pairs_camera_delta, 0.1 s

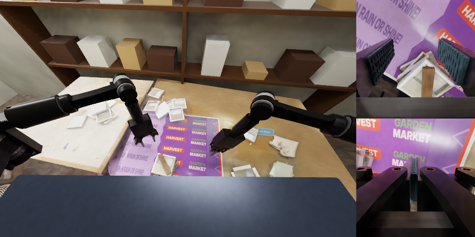R 179 184 647, -24 59 77, 97 14 19, 0. L -167 132 680, 0 61 79, 88 -38 29, 56. Base. Camera 773, 0 -61 -79

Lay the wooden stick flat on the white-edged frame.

done
